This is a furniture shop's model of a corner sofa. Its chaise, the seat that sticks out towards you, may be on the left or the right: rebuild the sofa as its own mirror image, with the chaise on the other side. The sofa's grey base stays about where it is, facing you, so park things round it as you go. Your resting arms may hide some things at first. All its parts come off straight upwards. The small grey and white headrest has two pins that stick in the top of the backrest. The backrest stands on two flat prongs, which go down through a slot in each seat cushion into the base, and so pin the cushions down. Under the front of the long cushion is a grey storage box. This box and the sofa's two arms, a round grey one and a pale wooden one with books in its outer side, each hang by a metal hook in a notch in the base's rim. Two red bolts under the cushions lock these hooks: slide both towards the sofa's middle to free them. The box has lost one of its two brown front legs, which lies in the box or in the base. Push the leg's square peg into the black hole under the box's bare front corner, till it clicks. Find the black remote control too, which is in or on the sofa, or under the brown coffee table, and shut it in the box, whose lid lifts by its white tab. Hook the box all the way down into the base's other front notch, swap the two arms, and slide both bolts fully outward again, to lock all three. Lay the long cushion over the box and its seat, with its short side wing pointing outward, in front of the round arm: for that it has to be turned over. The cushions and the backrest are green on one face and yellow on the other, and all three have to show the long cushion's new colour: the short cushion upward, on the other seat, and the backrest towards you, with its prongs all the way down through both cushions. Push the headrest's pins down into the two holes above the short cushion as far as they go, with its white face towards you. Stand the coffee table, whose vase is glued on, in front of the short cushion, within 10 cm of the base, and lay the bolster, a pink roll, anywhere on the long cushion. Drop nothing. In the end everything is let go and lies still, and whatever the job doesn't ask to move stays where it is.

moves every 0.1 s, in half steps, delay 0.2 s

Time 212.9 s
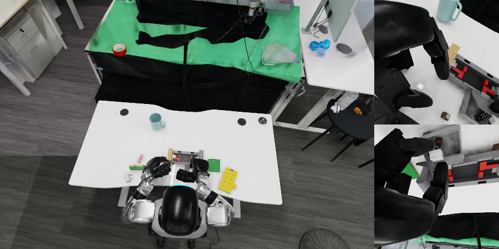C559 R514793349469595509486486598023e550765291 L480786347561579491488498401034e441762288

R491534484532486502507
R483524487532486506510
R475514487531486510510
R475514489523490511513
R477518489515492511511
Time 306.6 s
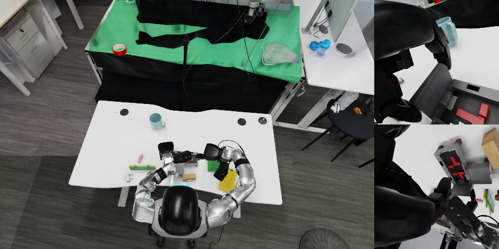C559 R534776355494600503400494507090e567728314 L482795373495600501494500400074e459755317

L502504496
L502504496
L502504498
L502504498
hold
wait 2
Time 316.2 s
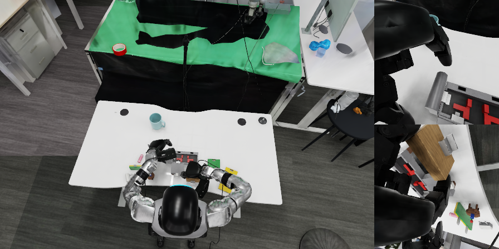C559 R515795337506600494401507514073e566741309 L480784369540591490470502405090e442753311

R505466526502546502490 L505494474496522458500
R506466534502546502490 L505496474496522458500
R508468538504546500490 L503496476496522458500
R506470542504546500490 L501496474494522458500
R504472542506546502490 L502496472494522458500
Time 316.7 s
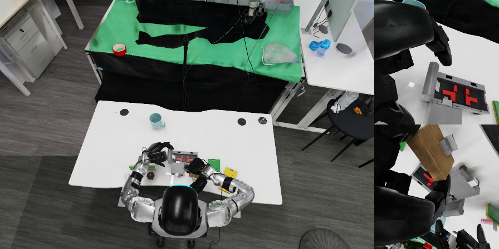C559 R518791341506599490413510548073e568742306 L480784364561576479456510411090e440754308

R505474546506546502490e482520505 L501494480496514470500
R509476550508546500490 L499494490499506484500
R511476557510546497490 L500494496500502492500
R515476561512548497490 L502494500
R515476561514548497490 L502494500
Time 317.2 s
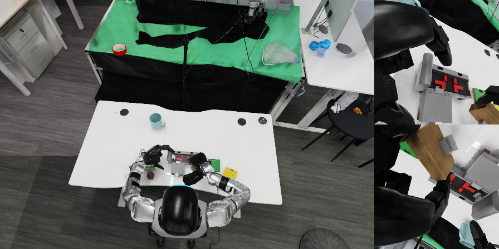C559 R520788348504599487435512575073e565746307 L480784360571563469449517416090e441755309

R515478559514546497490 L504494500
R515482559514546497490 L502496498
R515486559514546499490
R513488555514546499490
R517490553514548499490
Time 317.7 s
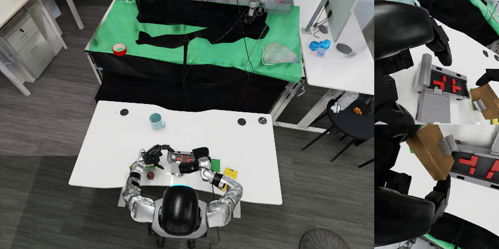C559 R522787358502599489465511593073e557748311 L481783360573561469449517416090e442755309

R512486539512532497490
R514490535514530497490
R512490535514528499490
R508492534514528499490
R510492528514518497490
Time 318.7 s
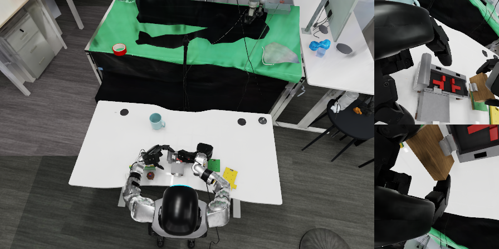C559 R526791367499600495508505600073e545752315 L481783360573561469449518416090e441755309

R497492512508498498490
R495488510508496498490
R493488510508496500490
R493488510506496500490
R493488510506496500490
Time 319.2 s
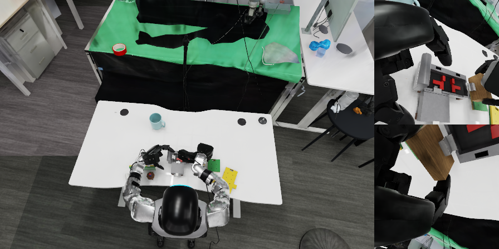C559 R527792368498600495510505599073e544752315 L481783360573561469449518416090e441755309

R495488510506496500490
R496488508506496498490
R498492506
R498494504
hold
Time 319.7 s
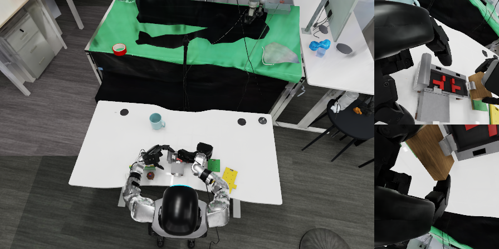C559 R526791369499600497509503600073e544752315 L481783360573561469449518416090e441755309

hold
hold
hold
R502510498
R502520496502498498490
R498526496
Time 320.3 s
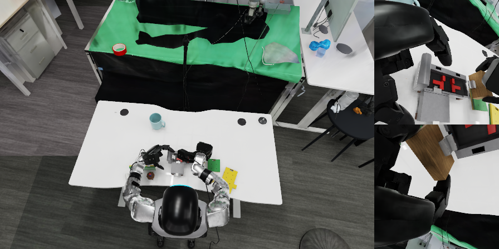C559 R526791369499600498508502600073e543752315 L481783360573561469449518416090e441755309

R494524498
R498518500
R500518496
R500520494
R500520494
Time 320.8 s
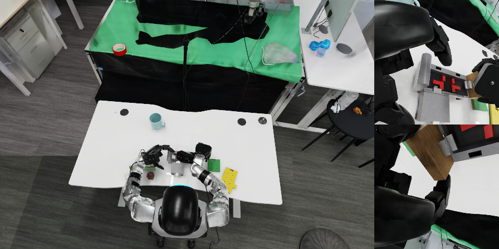C559 R525794369501600501507499600073e542754314 L481783360573561469449518416090e441755309

R500522494
R500522494
R500518494
R500512494
R500508494
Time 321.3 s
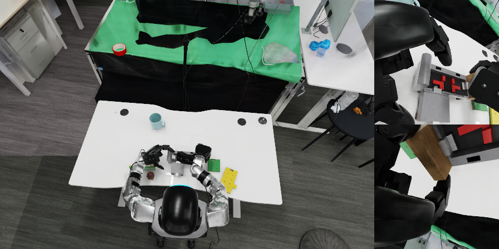C559 R525797369501600501507499600073e540755313 L481783360573561469449518416090e441755309

R500508494
R500508494
R500508494
R500506494
R500504496
R500504496
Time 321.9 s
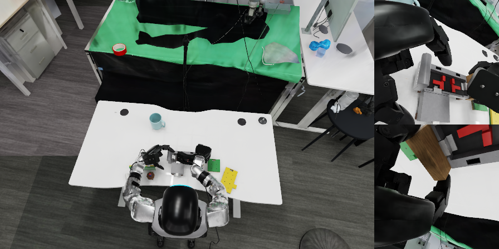C559 R525797369501600500507500600073e540755313 L481783360573561469449518416090e441755309

R500504496
R500504496
R500504496
R500502498
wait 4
R500502498498500500525
R500502498498500500525
R500502498500500500522
R500498502502498500513
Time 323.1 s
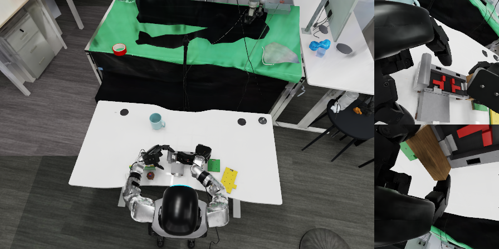C559 R525798369500600499508501600077e540755313 L481783360573561469449518416090e441755309

R500494506504498498509
R498492506504498500507
R500494506504498500506
R498494506504498500505
R500496506502500500505
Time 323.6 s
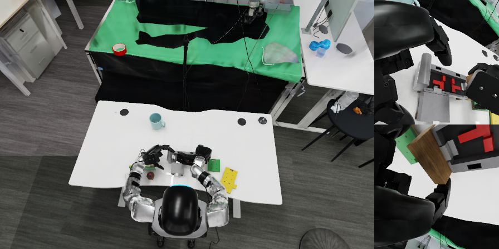C559 R525799368500600498508502600088e540755313 L481783360573561469449518416090e441755309

R498488506504498500505
R496482508506496500505
R492476508506494500505 L506496504513506509500
R492474508506496500505 L512494505525512519500
R502462500500500500505 L518494505533518524493
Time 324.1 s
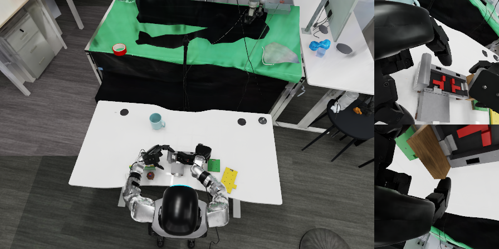C559 R525797369500600501506499600089e541755313 L481783360573561469449518416090e441755309

R512450491496506500500 L518494503534520526493
R527440488496504502500 L516496503531520524483
R537438488498500506500 L514498505529518520485
R541442490500496508500 L514498505525514517489
R534446492500494508500 L514500507527516518483
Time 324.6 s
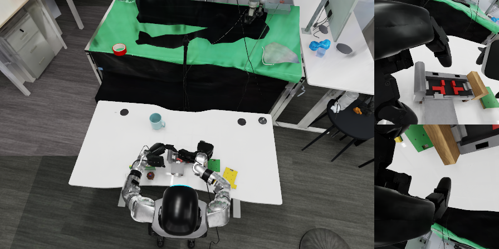C559 R528787369500600500507500600089e547751315 L483782361557578476436526428081e441753311

R534450496501496510500 L516502507529518522485
R524466499500498508500 L519502509533520524477
R504484500500498506500 L519506509533520524483
R498496500 L521508511535522524477
R504498500 L521510511535522524483
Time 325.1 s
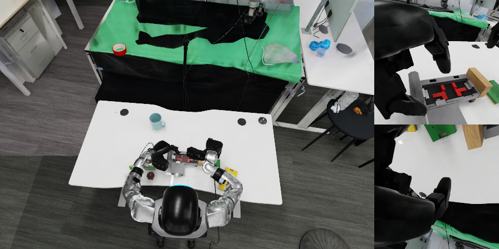C559 R536777367497600501504500600089e558746313 L487782362542590488423528443055e442751313

R504498500 L523512511535522524476
R504498500 L521514513533522524483
R504498502 L525514513535522522478
R504500502 L525518515535522522485
L525520515535520522484
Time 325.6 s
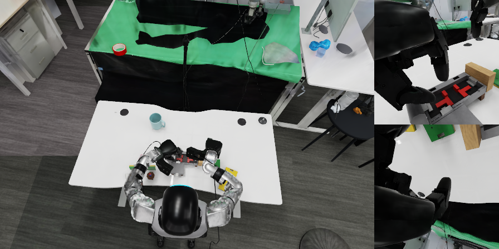C559 R536777367496600501503500600089e558746313 L491784365524597508410525465021e444749317

L523520519535520522491
L525522521535520522500
L527522520537520522500
L523524521535520520500
L521520519531516518500
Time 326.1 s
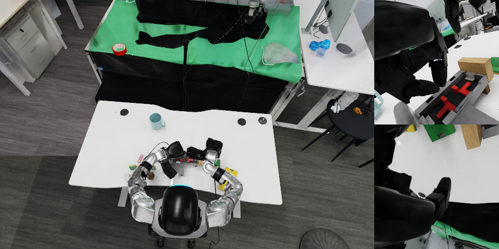C559 R536777367495600500504500600089e558746313 L497788367512595530402516487000e449748320

L519516517525514515500
L513512515521510511500
L511510513517508509500
L513510513514506507500
L513508513514506507500
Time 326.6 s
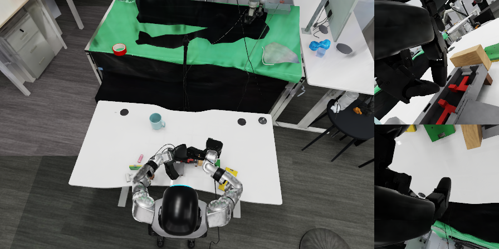C559 R536777367495600500504500600089e558746313 L501793370506589546400506501000e454748322

L513508513514506507500
L509506512512506505500
L506502508508504504500
L502498506506500502500
L504496504
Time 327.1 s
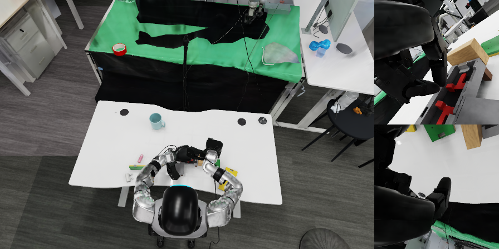C559 R536777367495600500504500600089e558746313 L503795371504585553400501506000e457748323

L504496504
L502498504
L502498504
hold
hold
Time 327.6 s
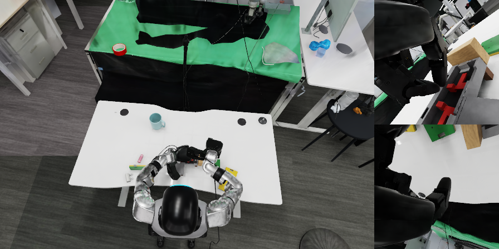C559 R536777367495600500504500600089e558746313 L503795371504584554400501506000e457748323

hold
hold
L500514500
L500528500
L498532502500500500514
L494528502500500502509
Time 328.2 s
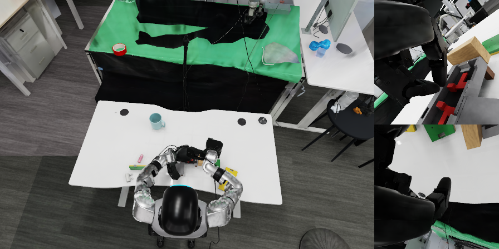C559 R536777367495600500504500600089e558746313 L503796372504584555400501506000e459748323

L492522502500500502523
L494516500500500502522
L496510500500498502534
L494508500500498504529
L494506500500498504522
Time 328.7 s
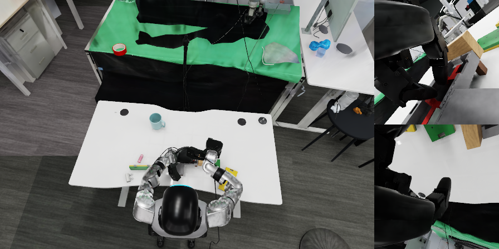C559 R536777367495600500504500600089e558746313 L504800372506584554400502507014e464749323

L492506500500498504514
L494506500500498504511
L494506500500500504509
L494500498500500504491
L494492498498500502490
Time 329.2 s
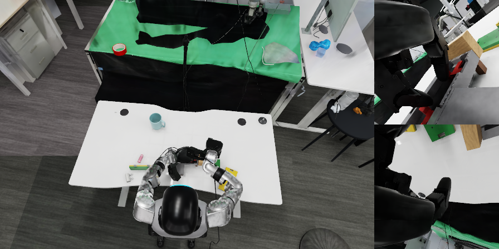C559 R536777367495600500504500600089e558746313 L504800372505584555400502506031e464749323

L496466498498500502494
L498446496
L480432493
L460430494498504494500
L458442494498504494500
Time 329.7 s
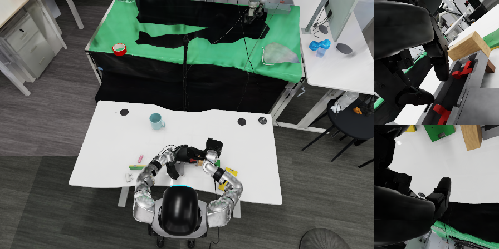C559 R536777367495600500504500600090e558746313 L501795373501583555400498505027e457747323

L468456494498504492500
L488474493498502494500
L496486496
L504492498
L500496500
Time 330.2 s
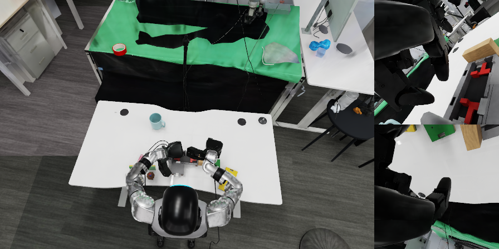C559 R536777367495600500504500600090e558746313 L492785373502583555400499506027e446744322

L500496500
L500496500
hold
hold
hold
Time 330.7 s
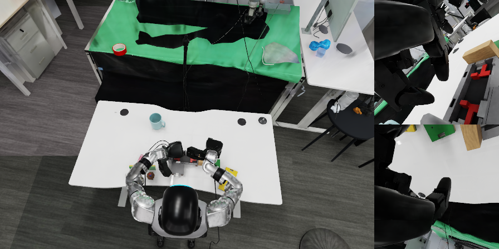C559 R536777367495600500504500600090e558746313 L492785373503584555400500506027e446744322

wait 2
R510516495498502502500
R518532491
R529552488498502504500
R535560488500502506500
R533556490
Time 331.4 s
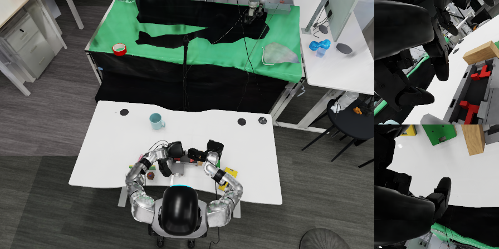C559 R538781366494600499505501600090e558748311 L492785373503584555400500506027e446744322

R532548494502502506500
R528544494
R524542493
R518534495500500504500
R514528495
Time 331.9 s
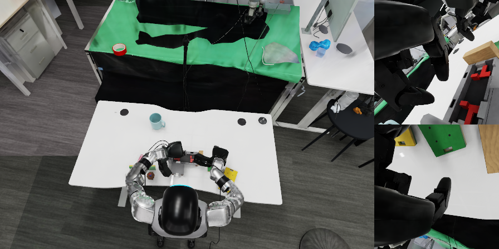C559 R546794363491600499507501600090e560753304 L492785373503584555400500506027e446744322

R510524495
R508520496
R506518496
R506516494498500502500
R506516494
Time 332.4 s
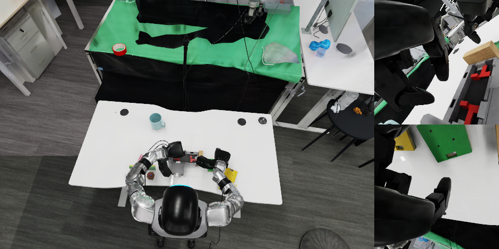C559 R549799362490599500508501600090e560755301 L492785373503584555400500506027e446744322

R506516494
R504514496
R500508496
R498504498
R498502498
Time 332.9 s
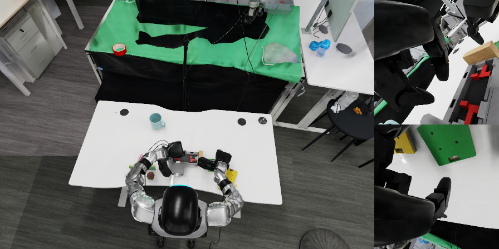C559 R550802362489599500508501600090e560755301 L492785373503584555400500506027e446744322

R498502498
hold
hold
hold
R500514498
R500526498
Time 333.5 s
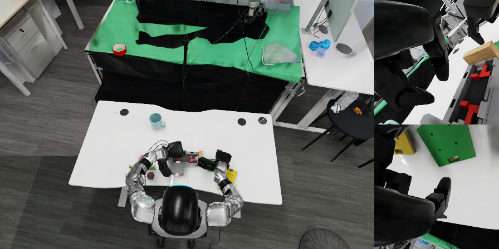C559 R550802362489599499508502600090e559756301 L492785373503584555400500506027e446744322

R500532498498502500500
R502524498
R502518500
R502516502
R500516502
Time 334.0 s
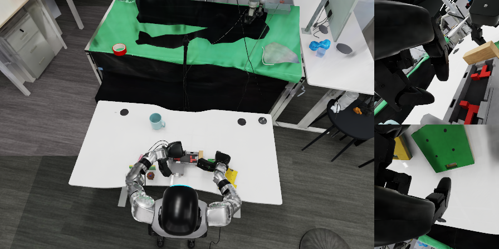C559 R550807361488599499509502600090e558757301 L492785373503584555400500506027e446744322

R500516502
R500516502
R500510502
R500504502500500500460
R500504498498500500460
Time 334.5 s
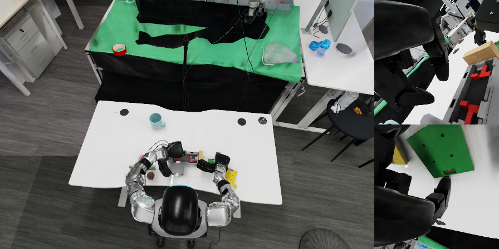C559 R550810362489599499508502600090e556757302 L492785373503584555400500506027e446744322

R500504498498500502460
R498504496498500502460
R498504496498500502460
R498504496498500500460
R498504496
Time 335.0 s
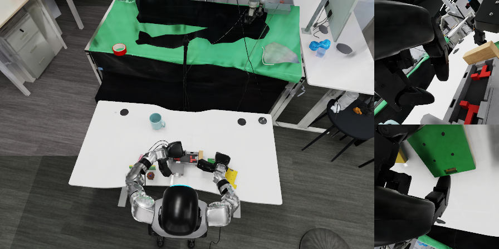C559 R550810362489599500508501600075e556757302 L492785373503584555400500506027e446744322

R498504496
R498504496
R498504496
R498504496
R500504496
R500504496
R498504498
R500504498
R500504496
R498504496
R500504496
R500504496
R496494500500498502490 L480494501
R494486502502496502490 L460488502498500502500
R494482504504496502490 L436488502498500504500
R495476510508496500490 L430490498498500506500
R497472516510498499490 L432490498
R507464512508500498490 L432502496498498506500
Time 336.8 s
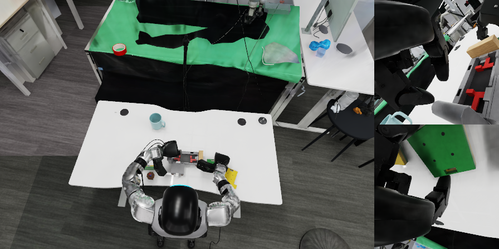C559 R549810361487599499507502600075e557757301 L484783373501584554400498505027e442742321

R512456505502504496490 L428512498496498508500
R514452505502504496490 L426516500497496510500
R510440505504504500490 L430522500497496512500
R506428508508502504490 L438522502499496510500
R495418510510502507490 L456518502498496508500
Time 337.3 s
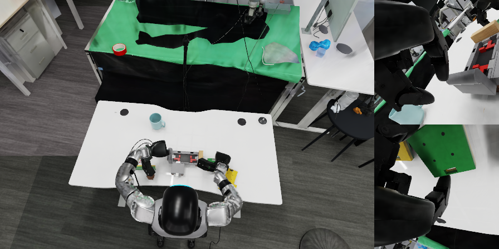C559 R549804360486599497508504600075e559756300 L469784373496584554400493503027e436738319

R483420513511502509490 L474508501498496506500
R469426518510502507490 L488502501
R461430522510502503490 L492502500
R455440525510502501490 L494502500
R449454521508502500490 L494500502
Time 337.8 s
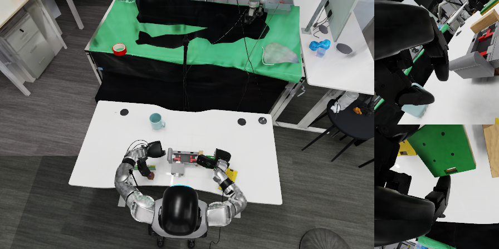C559 R545792360479598497509505599075e562753301 L463786373492585553401490502027e436738319

R447464523510502497490 L494500500
R449468525510504495490 L496502500
R447476527510504493490
R450482529508504492490
R452492529507504490490
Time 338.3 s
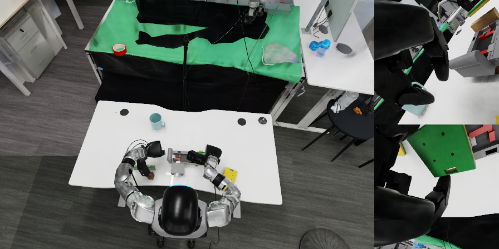C559 R531786363477597498508504600075e556753308 L462786373491585553401489501027e436738319

R458496528507504490490
R477496523507504490490
R487500527509504487490
R488504529509502487490
R484504529509502487490
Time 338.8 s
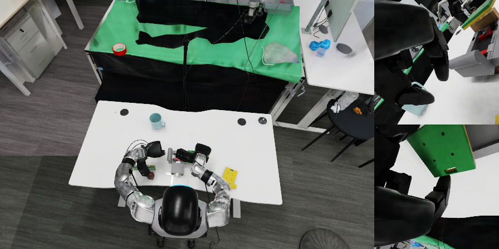C559 R519788365481598496509506599075e545752314 L462786373491585553401489501027e436738319

R491500525509500489490
R499500522510500491490
R501500520510500493490
R501502518510500495490
R503502516508500496490
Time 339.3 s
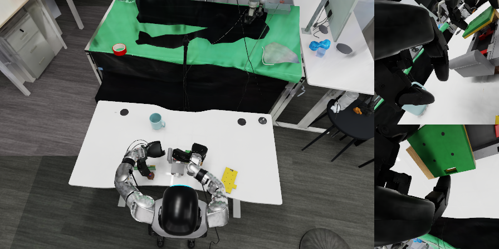C559 R516792368487599496510505599075e539753315 L462786373491585553401489501027e436738319

R503502514508500496490
R501502514508500496490
R501498514508500498490
R503492514508500498490
R503488514508500500490
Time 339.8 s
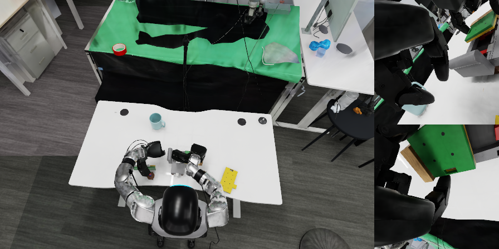C559 R516795368489599497510504599075e536754315 L462787373491585553401489501027e436738319

R503486514508500500490
R503486512506500500490
R503486512508500498490
R501488512506498498490
R501488510506498498490
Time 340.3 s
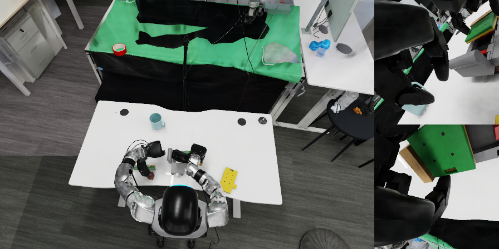C559 R516795368489599497510504599075e536754315 L462787373491585553401489501027e436738319

R498492506
R500496504
hold
hold
hold
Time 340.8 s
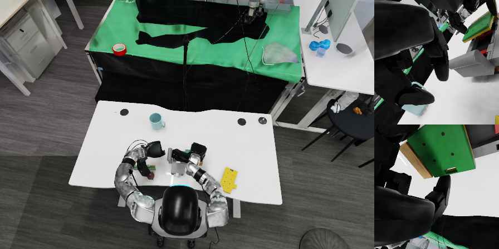C559 R516794370489599500510501600075e536753315 L462787373491585553401489501027e436738319

hold
R506506500500500502490
R510512499502500502490
R506512498
R504514496
R502516498
R502518496
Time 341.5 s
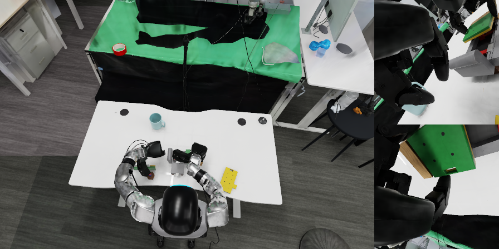C559 R517795370489599501509499600075e537754314 L462787373491585553401489501027e436738319

R500522494
R500522494
R500520494
R500514494
R500510494
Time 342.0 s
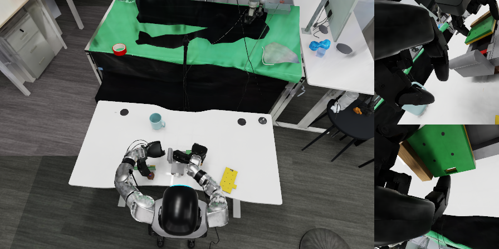C559 R517797370490599502509499600075e536755314 L462787373491585553401489501027e436738319

R498508494
R498508494
R500508494
R500504494
R500502496
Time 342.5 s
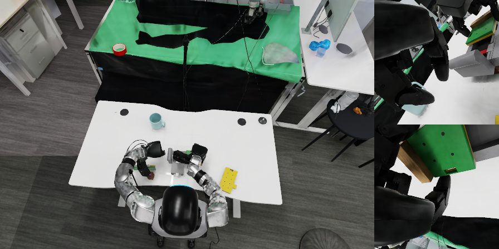C559 R518798370490599502509499600075e536755313 L462787373491585553401489501027e436738319

R498502496
hold
hold
R500502498498500500523
R500502498498500500523
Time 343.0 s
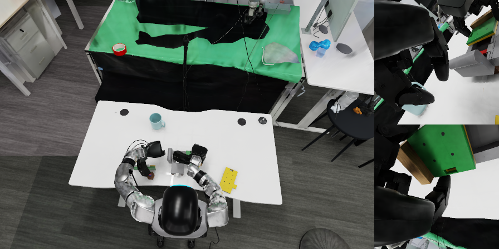C559 R517799370489599501509500600075e536755313 L462787373491585553401489501027e436738319

R500502500498500500520
R500498502502500500513
R502500502502500500509
R500498502502498500507
R498498502502498500506
